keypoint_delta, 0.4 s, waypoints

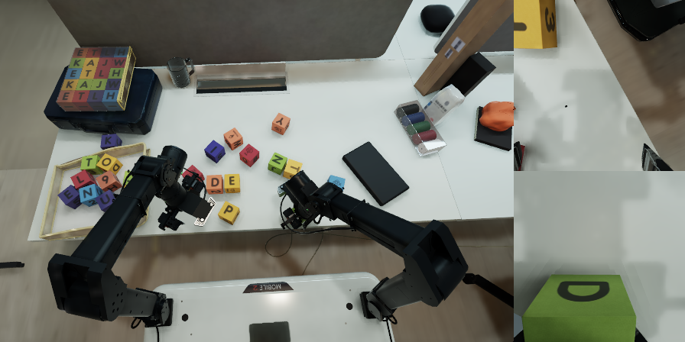R 134 851 237, -10 98 15, 83 0 56, 43. L -194 776 226, 15 99 -8, -46 0 -89, 76. Camera 886, 0 91 41, 100 0 0

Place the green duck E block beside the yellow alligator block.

R500477500508500504496500496 L500500500498500497502500505
